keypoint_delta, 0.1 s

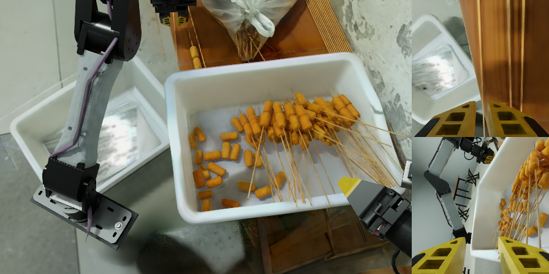R 224 615 205, -68 17 72, 39 91 14, 32. L -80 750 670, -4 100 -3, 100 4 9, 12. Camera 802, 0 90 43, 100 0 0

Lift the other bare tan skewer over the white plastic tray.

R500500500498495499502504501 L500514503495499501504500501
